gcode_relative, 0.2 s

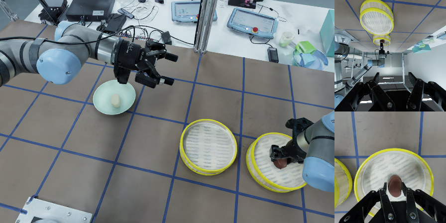R 459 -385 52, 0 -1 -100, 1 -100 1, 50. L 538 53 351, 7 -96 -26, 100 7 0, 87. Camera 154 -10 785, 49 11 -87, 23 -97 1

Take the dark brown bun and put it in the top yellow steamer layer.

T1 G91 G1 X0.4 Y0.2 Z8.1 A0.3 B0.0 C0.0 S55.9
T2 G91 G1 X0.0 Y0.0 Z0.0 A0.0 B0.0 C0.0 S87.6
